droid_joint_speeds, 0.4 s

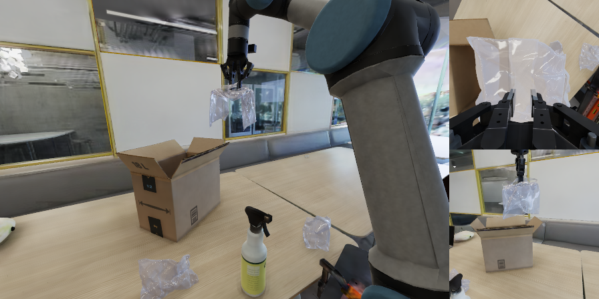R joints -182 -69 36 -60 -88 51, 603 120 579, 5 4 -100, -80 -60 -7, 20. Camera -43 467 503, 88 -41 -23, -42 -91 -2

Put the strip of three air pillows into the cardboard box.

[0.45, 0.43, -0.33, -0.53, 0.18, 0.48, 1.00]
